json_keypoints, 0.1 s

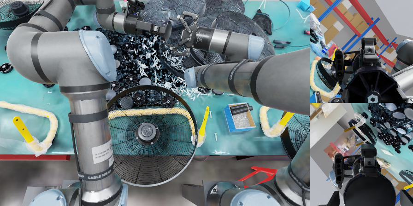R 593 -51 376, 40 91 -13, -68 20 -70, 87. L 592 -50 376, -40 -91 13, -61 37 70, 64. Camera 86 -5 819, 42 0 -91, 0 -100 0
{"right": {"points": [544.8, -159.9, 392.0, 629.5, -61.7, 413.4, 556.4, -40.5, 338.4]}, "left": {"points": [640.3, 58.5, 360.2, 566.4, -34.5, 405.5, 617.4, -65.8, 346.4]}}

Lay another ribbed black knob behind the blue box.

{"right": {"points": [545.2, -158.3, 392.1, 630.1, -60.2, 413.8, 556.5, -38.8, 338.3]}, "left": {"points": [640.3, 58.5, 360.1, 578.6, -41.9, 391.4, 605.3, -58.3, 360.4]}}
